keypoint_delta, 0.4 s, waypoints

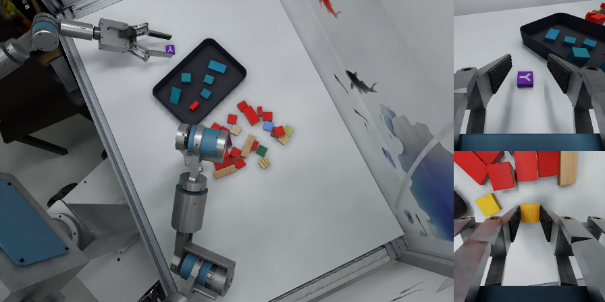R -95 1065 144, 0 100 -1, 23 -1 -97, 28. L -192 1044 519, 86 50 7, 8 -1 -100, 55. Camera 1096, 0 99 16, 100 0 0

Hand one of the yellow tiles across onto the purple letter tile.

R500486500503499475491500529 L501479498500500498498500507
